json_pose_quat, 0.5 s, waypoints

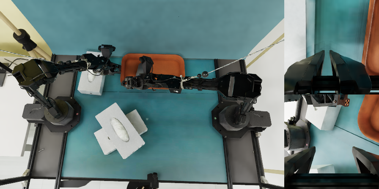R 141 101 152, 18 75 -63, 30 -65 -69, 65. L 254 223 43, 22 2 -98, 0 -100 -2, 7. Camera -214 18 1021, 33 1 -95, 3 -100 0
{"right": {"position": [0.141, 0.101, 0.152], "rotation": [0.404, -0.897, -0.103, -0.146], "gripper": 0.065}, "left": {"position": [0.254, 0.223, 0.043], "rotation": [0.011, -0.994, 0.002, -0.111], "gripper": 0.007}}

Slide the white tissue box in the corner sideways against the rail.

{"right": {"position": [0.141, 0.100, 0.147], "rotation": [0.402, -0.899, -0.099, -0.142]}, "left": {"position": [0.261, 0.268, 0.047], "rotation": [0.015, -0.993, -0.003, -0.115]}}
